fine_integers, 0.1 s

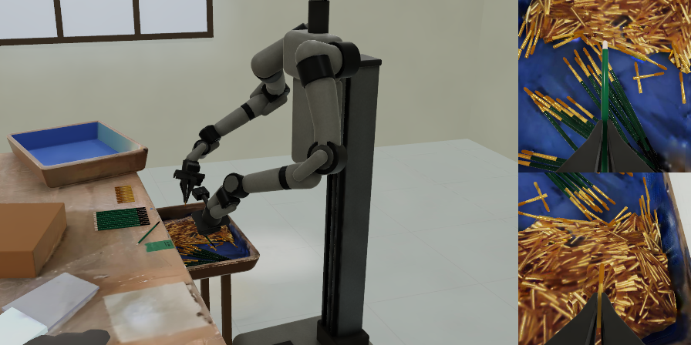R 367 -282 -91, 32 53 -79, 95 -22 23, 3. L 375 -39 -106, 6 -60 -80, -99 -13 3, 4. Base. Camera 861 1615 716, -35 -87 -34, -93 37 0
36705,-28235,-9066,-21236,-18133,-9063,308,37487,-3935,-10560,19774,-17232,6382,381,0,0,0

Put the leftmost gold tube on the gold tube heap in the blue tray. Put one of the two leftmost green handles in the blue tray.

36934,-28582,-10035,-20870,-18521,-9111,0,37334,-4528,-11612,19377,-17474,6347,0,0,-1,3
